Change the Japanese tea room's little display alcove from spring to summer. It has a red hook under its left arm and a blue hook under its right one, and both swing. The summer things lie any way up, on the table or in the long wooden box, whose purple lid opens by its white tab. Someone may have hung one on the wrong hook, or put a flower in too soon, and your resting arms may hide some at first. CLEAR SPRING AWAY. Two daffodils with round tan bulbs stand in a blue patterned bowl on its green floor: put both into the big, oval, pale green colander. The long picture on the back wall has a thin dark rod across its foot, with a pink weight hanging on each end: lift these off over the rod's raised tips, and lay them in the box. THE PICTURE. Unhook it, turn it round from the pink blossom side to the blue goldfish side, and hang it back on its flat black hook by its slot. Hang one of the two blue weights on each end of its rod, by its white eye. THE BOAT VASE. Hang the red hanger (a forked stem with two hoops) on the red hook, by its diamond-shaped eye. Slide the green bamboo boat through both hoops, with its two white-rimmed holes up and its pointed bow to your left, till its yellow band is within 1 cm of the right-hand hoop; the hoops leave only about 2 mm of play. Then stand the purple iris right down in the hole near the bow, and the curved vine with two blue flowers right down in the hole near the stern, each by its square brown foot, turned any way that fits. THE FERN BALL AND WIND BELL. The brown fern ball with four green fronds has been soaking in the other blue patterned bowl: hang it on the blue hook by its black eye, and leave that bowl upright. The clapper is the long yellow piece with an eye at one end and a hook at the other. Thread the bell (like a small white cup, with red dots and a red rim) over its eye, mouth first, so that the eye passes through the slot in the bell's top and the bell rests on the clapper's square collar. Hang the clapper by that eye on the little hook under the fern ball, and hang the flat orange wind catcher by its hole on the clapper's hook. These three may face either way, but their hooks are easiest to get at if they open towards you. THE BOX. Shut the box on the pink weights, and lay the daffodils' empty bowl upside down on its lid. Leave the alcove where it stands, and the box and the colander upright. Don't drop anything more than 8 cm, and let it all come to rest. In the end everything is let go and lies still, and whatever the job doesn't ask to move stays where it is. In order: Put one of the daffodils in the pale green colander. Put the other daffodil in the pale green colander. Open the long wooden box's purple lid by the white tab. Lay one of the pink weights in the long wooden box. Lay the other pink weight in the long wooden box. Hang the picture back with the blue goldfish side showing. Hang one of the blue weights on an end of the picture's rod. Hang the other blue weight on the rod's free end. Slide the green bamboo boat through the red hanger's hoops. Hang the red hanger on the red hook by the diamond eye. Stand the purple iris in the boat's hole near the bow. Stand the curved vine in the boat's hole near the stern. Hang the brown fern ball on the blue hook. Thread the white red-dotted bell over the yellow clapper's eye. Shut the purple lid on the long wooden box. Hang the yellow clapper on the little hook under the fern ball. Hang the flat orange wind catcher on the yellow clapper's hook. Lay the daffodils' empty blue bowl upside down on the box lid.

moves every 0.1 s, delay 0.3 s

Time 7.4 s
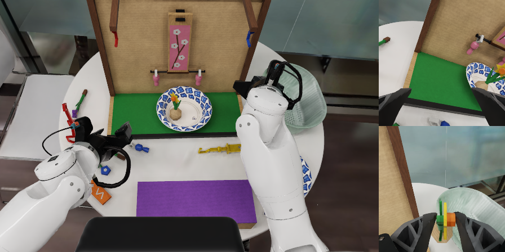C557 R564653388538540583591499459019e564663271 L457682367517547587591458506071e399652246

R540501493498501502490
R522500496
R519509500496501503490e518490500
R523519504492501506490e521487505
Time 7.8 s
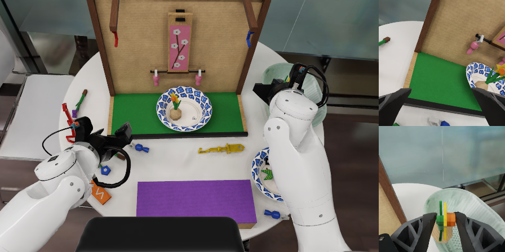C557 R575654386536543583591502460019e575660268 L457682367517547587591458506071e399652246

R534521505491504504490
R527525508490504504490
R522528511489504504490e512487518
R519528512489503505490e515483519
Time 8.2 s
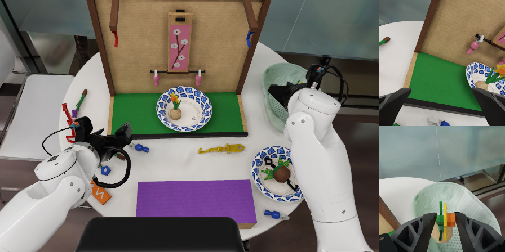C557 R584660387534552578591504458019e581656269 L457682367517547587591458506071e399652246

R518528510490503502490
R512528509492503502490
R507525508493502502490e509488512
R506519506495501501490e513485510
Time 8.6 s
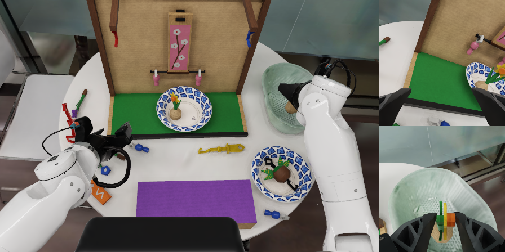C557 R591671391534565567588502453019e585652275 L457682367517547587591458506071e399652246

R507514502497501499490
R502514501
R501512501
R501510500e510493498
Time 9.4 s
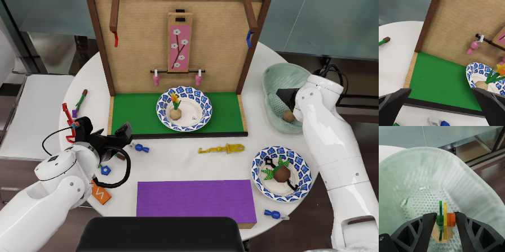C557 R594683394534571562587500451019e589647279 L457682367517547587591458506071e399652246

R502507499
R501504499500500500516
R501502500500500500516e504496500
R501501500500501500512e504496501
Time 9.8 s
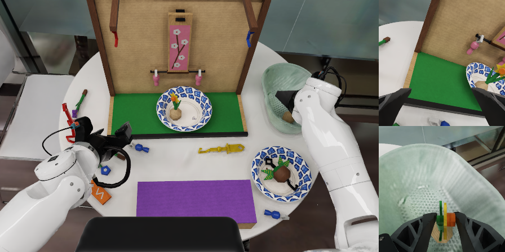C557 R593686394534571562588500452019e590646279 L457682367517547587591458506071e399652246

hold
hold
hold
hold
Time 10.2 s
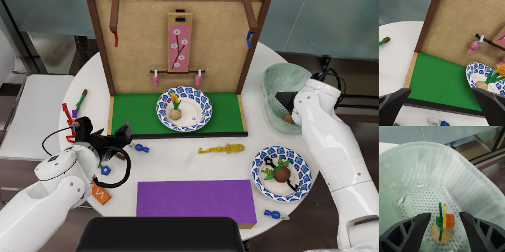C557 R593686394534571562587501451033e591645278 L457682367517547587591458506071e399652246

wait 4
R494488489
R488475478
R474469478501491500500
R464471479501484500500
R464479484500483500500e520483487
R465485489500484500500e519481493
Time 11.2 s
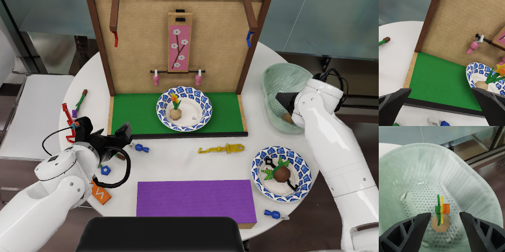C557 R588679387531571563589500455033e594644274 L457682367517547587591458506071e399652246

R472490492500487500500
R468493494500487500500
R465495495500486500500
R467495496500487501500e510484503
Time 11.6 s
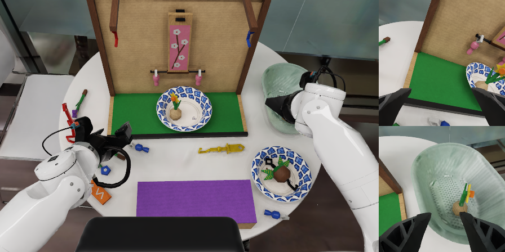C557 R575672381517571568597501475033e600639271 L457682367517547587591458506071e399652246

R468496498500487501505e511482506
R466498499500486499505
R466499498500487500500
R464499500500487501500e501493510
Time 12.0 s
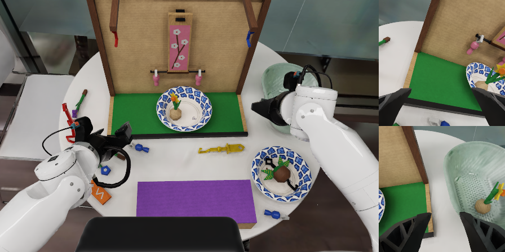C557 R562670380503572570600502494035e602636272 L457682367517547587591458506071e399652246

R463500502501486501500e501491514
R467501502501487500500
R467504502500488500500
R464504504500487500500
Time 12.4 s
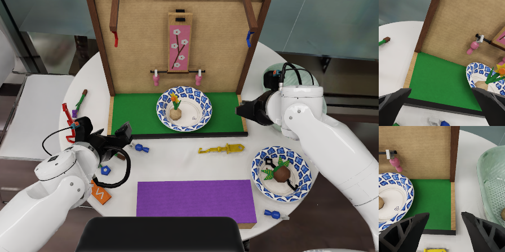C557 R546670380488571569599503514037e601634276 L457682367517547587591458506071e399652246

R465504504500487500500e496492519
R466503504500487500500e497488521
R467504505500487499500
R467505505500487500500
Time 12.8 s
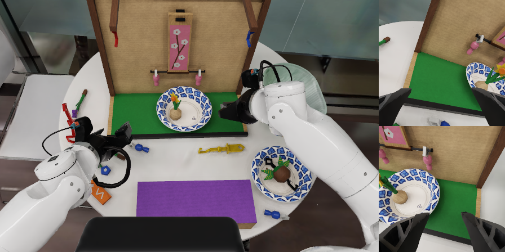C557 R532671381475571566595503532037e599634282 L457682367517547587591458506071e399652246

R466504505500487500500
R468504506500488499500e491489523
R470503505500489499500e493485522
R484503503501493498500
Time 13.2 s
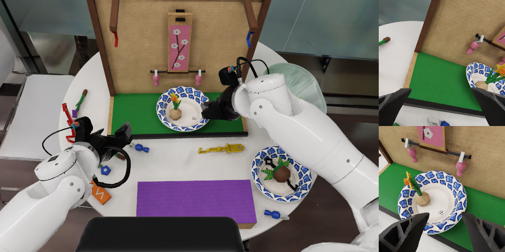C557 R519673383464571561587502549037e596631290 L457682367517547587591458506071e399652246

R485503502501494499500
R484502503500493500500
R485501503500494500500e496488513
R489501503500495499500e498486511
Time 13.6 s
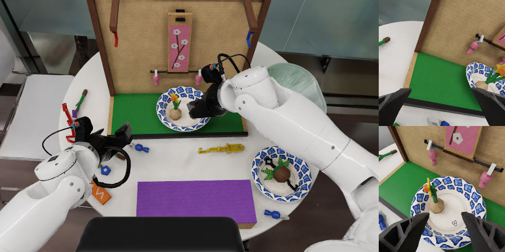C557 R510674384458571556580500560037e593627296 L457682367517547587591458506071e399652246

R492501501500496499500
R493501501500497499500
R492501501500497500500
R492501501500497500500e498490507
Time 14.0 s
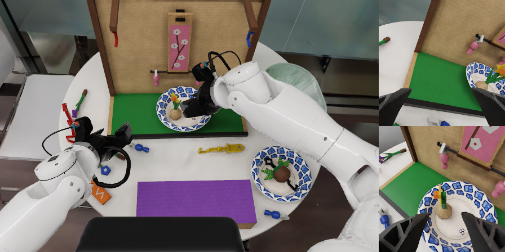C557 R505674385454571553576500565037e591624300 L457682367517547587591458506071e399652246

R493501501501497500500e499488508
R495501501501497499500
R498501500
R498500499
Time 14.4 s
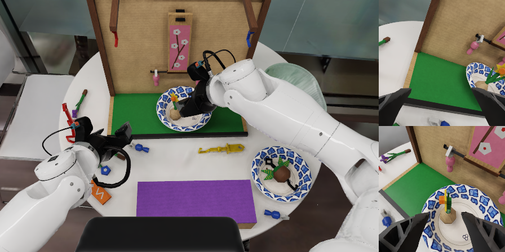C557 R501674385451570552573500569037e590622302 L457682367517547587591458506071e399652246

hold
hold
hold
hold
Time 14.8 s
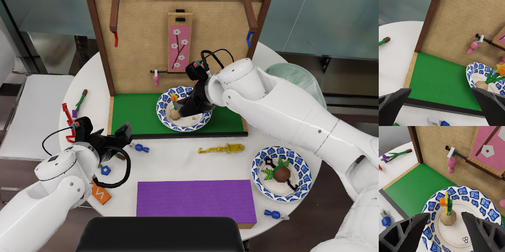C557 R501674386452571552572499569037e589622304 L457682367517547587591458506071e399652246

hold
R494508505
R491514510499501500500
R492515511
R495511510
R496509507
R497508506e495496506
R497507505e496494506
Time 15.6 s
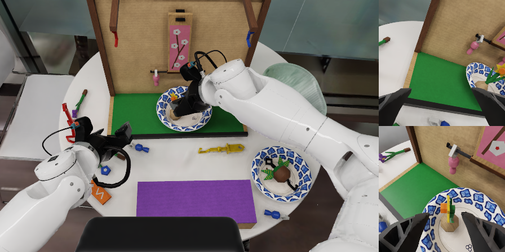C557 R498679389452571551572499569037e585623306 L457682367517547587591458506071e399652246

R499505506
R498504505
R498504505
R497504505
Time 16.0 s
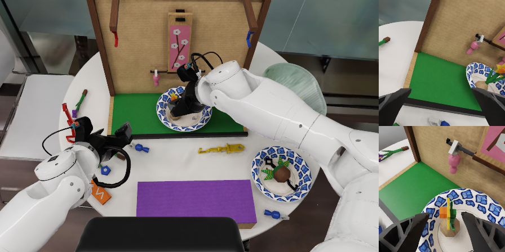C557 R496682391452571551572500569037e583622308 L457682367517547587591458506071e399652246

R498503504
R499501502500501500464
R501500502500501500464
R501500501500500500479
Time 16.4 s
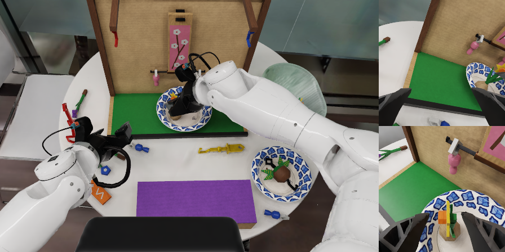C557 R495684392452571551573500569037e581623309 L457682367517547587591458506071e399652246

R500500501500500500483
R500500501500500500483
R501500501500501500483
hold
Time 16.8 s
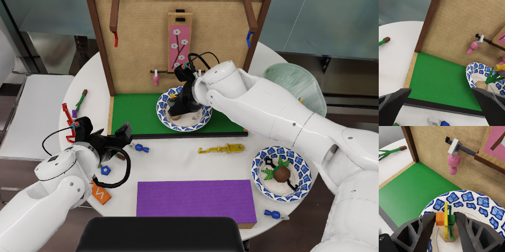C557 R495684392452571551573499569019e581623309 L457682367517547587591458506071e399652246

hold
hold
hold
R500491500
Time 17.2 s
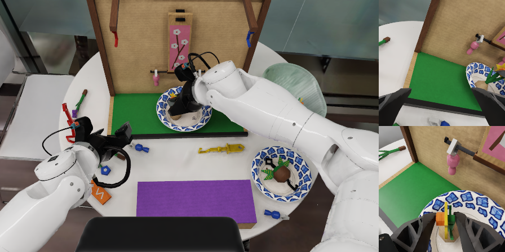C557 R495684393453571552573499568019e581622309 L457682367517547587591458506071e399652246

R500482500
R500471501
R501467501
R513461494507505501490
R527456487512511501490
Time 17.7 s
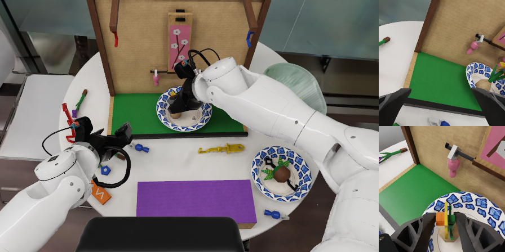C557 R495678392453572551573500568019e583621308 L457682367517547587591458506071e399652246

R538462485510513500490e535491471
R543466489509513499490e531487473
R542476495506512498490
R535484497504510499490
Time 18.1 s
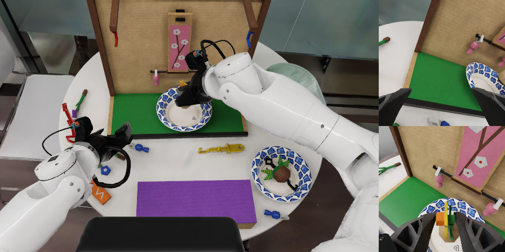C557 R505662389461565565582493557019e592618302 L457682367517547587591458506071e399652246

R533487499503510499490
R523491500502507499490
R523493502502507500490
R531495503502509500490
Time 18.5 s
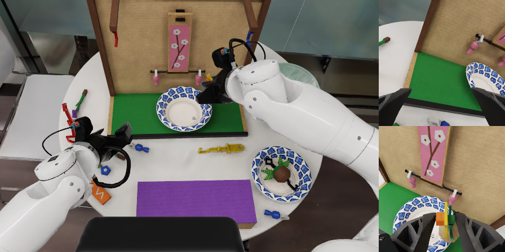C557 R522655388474561575590487541019e600615294 L457682367517547587591458506071e399652246

R537494504502511499490
R524495502501507499490
R524497504501507500490
R531499506501510500490
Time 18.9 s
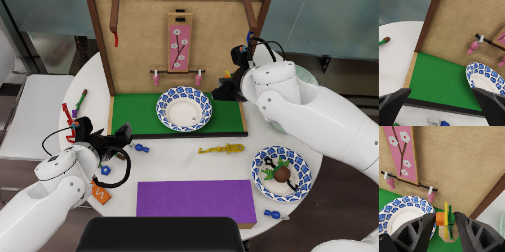C557 R534652389485559579594485529019e604613290 L457682367517547587591458506071e399652246

R538500508501512500490
R526500506500508500490
R526503507500509500490
R531505510500511501490
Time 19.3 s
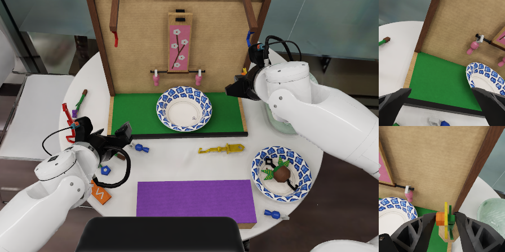C557 R545652391495558581597485517019e606612287 L457682367517547587591458506071e399652246

R536506512500513502490
R526503508500509501490
R524507509499509501490
R529511513499511502490
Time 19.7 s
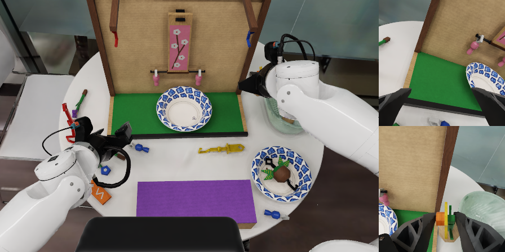C557 R557654395506559581599486503019e606612286 L457682367517547587591458506071e399652246

R533513515499513503490
R521507509499508502490e496509503
R518509510499508502490e494511505
R523515514499511504490
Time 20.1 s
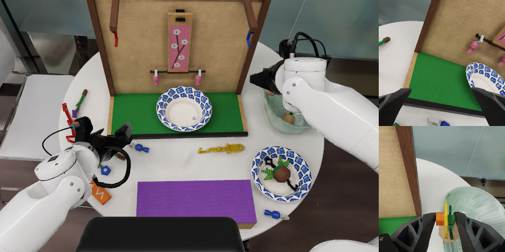C557 R568658399517560578599488488019e605614287 L457682367517547587591458506071e399652246

R528518515498513504490
R527519517498513505490
R524520518498513506490
R523519517497512505490
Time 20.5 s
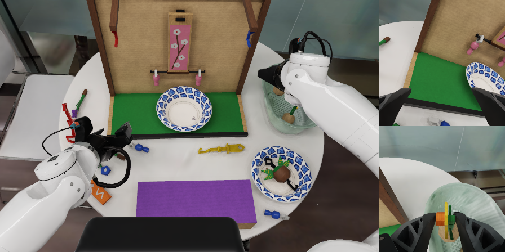C557 R577663404525563574596492475019e602617290 L457682367517547587591458506071e399652246

R519521517497511505490
R516522515498510504490
R513521512498508504490
R510514509499506503490
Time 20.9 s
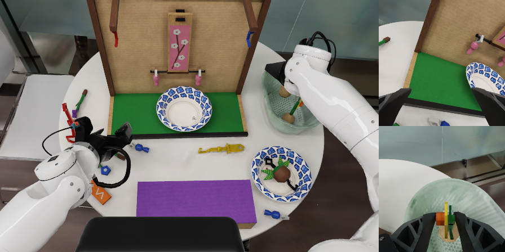C557 R585672411532568566591497459019e597620296 L457682367517547587591458506071e399652246

R506512505500503501490
R502512502
R501512500
R501510500
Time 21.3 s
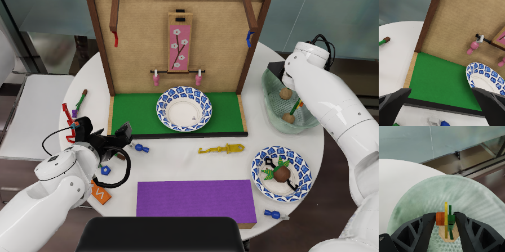C557 R589679415534571562588500452019e592623300 L457682367517547587591458506071e399652246

R501508501
R501507501e496507500
R501507500e496507500
R500507500
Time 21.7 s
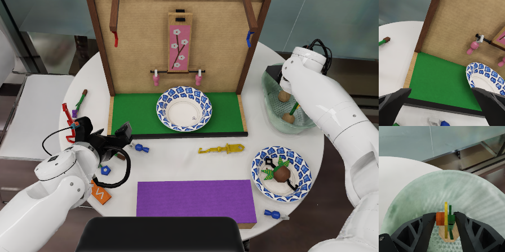C557 R589683415534571562588500452019e591624301 L457682367517547587591458506071e399652246

R501506501
R501504501
R501502500500501500516
R501500500500501500516
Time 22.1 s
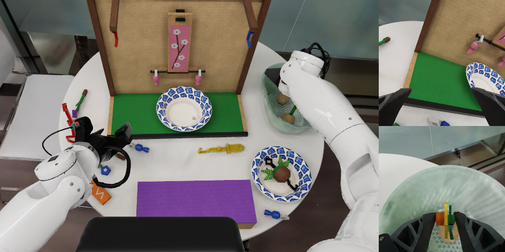C557 R589686415534571562588500452019e590626301 L457682367517547587591458506071e399652246

R501500500500500500512
hold
hold
hold
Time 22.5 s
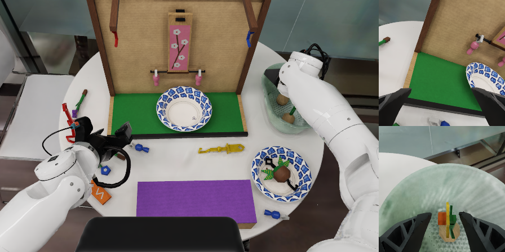C557 R589686415534571562588500452033e590626301 L457682367517547587591458506071e399652246

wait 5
R495489491 L505498490504505503500
R490479482 L510496480507509507500
R488480486 L510500480505508506500
R485483483503493501500 L511498480506509506493
R483484476504486501500 L512496477508511508493
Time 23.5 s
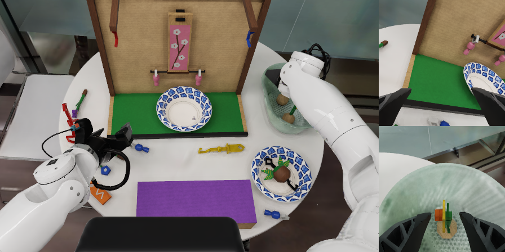C557 R588682411535571561587499451033e593625298 L458681363520543588593463498071e397649244

R489488481503489500500 L510499481505508505500
R488488481503488500500 L510499480506508505500
R482486476504484501500 L513496476509511508500
R491490482503490500500 L511500481505508505500
